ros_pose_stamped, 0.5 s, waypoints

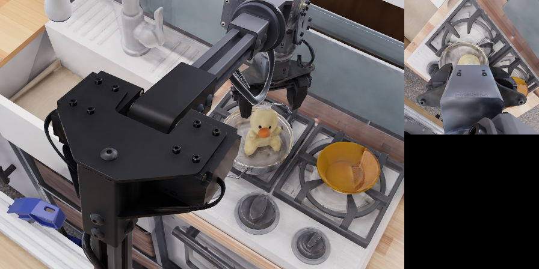R 337 44 110, 2 0 -100, 74 -67 2, 56. Camera -24 -111 602, 46 33 -83, 58 -81 0
pose: {position: {x: 0.3368, y: 0.0440, z: 0.1100}, orientation: {x: 0.914, y: 0.406, z: 0.009, w: 0.006}}
gripper: {position: 0.0556}

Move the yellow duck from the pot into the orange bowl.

pose: {position: {x: 0.3332, y: 0.0432, z: 0.0764}, orientation: {x: 0.914, y: 0.406, z: 0.001, w: 0.007}}
gripper: {position: 0.0166}
